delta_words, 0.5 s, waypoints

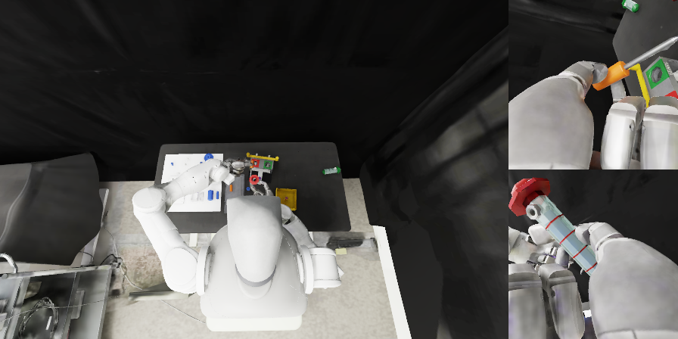R 12 1013 341, -20 -70 69, 97 -25 2, 21, tips -39 -81 196, -38 -109 196, -19 -77 100, 0 -79 94, 19 -84 81. L -19 1024 444, 97 22 -3, -18 86 48, 13, tips -39 87 192, -38 108 194, -17 76 101, 2 78 95, 22 81 85. Camera 1268, -1 93 37, 100 1 0

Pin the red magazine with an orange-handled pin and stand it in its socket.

R right 0 close 21t500501500i500500500 L right 9 up 76 tipnear 17 ccw 5 tipright 20 close 13t500500500
